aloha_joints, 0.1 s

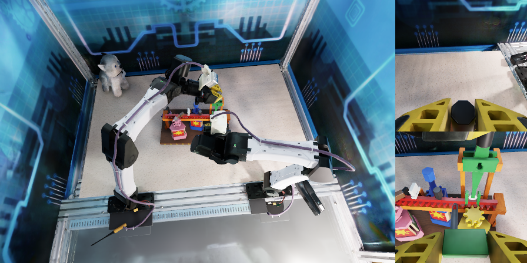R joints 74 75 68 -57 58 61, 213 -77 260, 88 0 -48, -1 -100 -1, 35. L joints -37 110 107 -32 53 28, 318 -105 315, -10 -93 -36, -100 9 2, 17. Camera -185 9 982, 46 -2 -89, -9 -100 -2
[-0.648, 1.920, 1.867, -0.562, 0.924, 0.490, 0.18, 1.286, 1.318, 1.189, -0.989, 1.005, 1.060, 0.38]

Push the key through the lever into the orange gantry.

[-0.648, 1.920, 1.867, -0.562, 0.924, 0.490, 0.16, 1.238, 1.290, 1.132, -0.876, 1.105, 0.963, 0.00]
